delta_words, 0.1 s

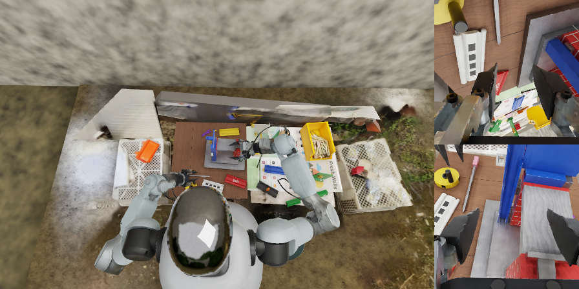R 66 1129 352, -81 58 7, 1 -10 99, 66. L -120 1225 239, 56 78 28, 8 -39 92, 34. Camera 1337, 0 94 33, 100 0 0

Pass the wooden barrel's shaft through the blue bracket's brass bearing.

R right 38 up 9 away 2 tipaway 7 ccw 4 tipright 8 open 22 L right 0 open 1
